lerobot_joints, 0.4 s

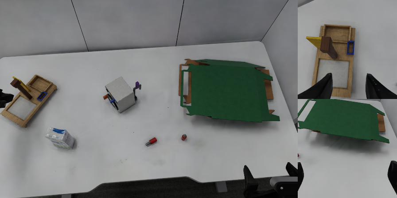R joints 1 -1 -29 -5 65 -2, 102 -320 233, 87 -5 -50, -1 -100 8, 100. L joints 35 97 -78 -31 62 71, 379 423 197, 45 -25 -86, -47 -88 1, 38. Camera 12 -15 845, 45 -2 -89, -5 -100 0
{"right_j1.pos": 1.4, "right_j2.pos": -0.7, "right_j3.pos": -28.9, "right_j4.pos": -4.6, "right_j5.pos": 64.5, "right_j6.pos": -2.4, "right_grip.pos": 100, "left_j1.pos": 34.5, "left_j2.pos": 96.7, "left_j3.pos": -77.9, "left_j4.pos": -30.6, "left_j5.pos": 62.0, "left_j6.pos": 70.6, "left_grip.pos": 38}

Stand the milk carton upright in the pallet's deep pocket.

{"right_j1.pos": 1.4, "right_j2.pos": -0.7, "right_j3.pos": -28.9, "right_j4.pos": -4.6, "right_j5.pos": 64.5, "right_j6.pos": -2.4, "right_grip.pos": 100, "left_j1.pos": 36.8, "left_j2.pos": 108.1, "left_j3.pos": -89.8, "left_j4.pos": -36.7, "left_j5.pos": 64.3, "left_j6.pos": 78.4, "left_grip.pos": 37}
